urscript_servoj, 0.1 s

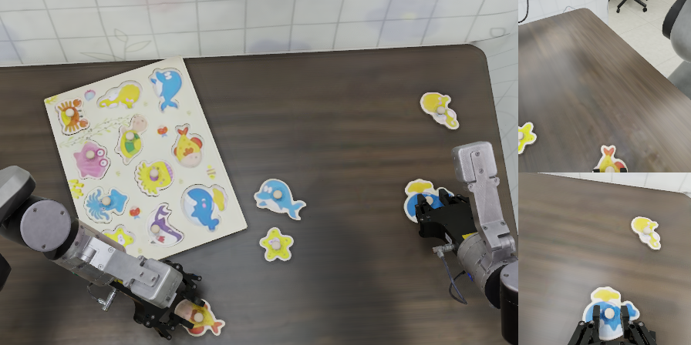R joints -11 44 -16 -116 55 39 -26, 421 -246 35, 70 12 -71, 16 -99 0, 25. L joints -53 49 81 -85 -20 -10 -69, 298 108 35, -35 -61 -71, -86 51 -1, 25. Camera 163 23 978, 32 -3 -95, -8 -100 0
servoj([-0.1962, 0.7744, -0.2708, -2.0168, 0.9608, 0.6825, -0.4607]) # right
rq_move(164) # right
servoj([-0.9303, 0.8577, 1.4144, -1.4789, -0.3446, -0.1740, -1.2028]) # left
rq_move(164) # left

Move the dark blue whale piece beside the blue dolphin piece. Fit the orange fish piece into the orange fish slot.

servoj([-0.1697, 0.7607, -0.2985, -1.9762, 0.9392, 0.6652, -0.4453]) # right
servoj([-0.9704, 0.8387, 1.5061, -1.4742, -0.3667, -0.1800, -1.1460]) # left
rq_move(162) # left
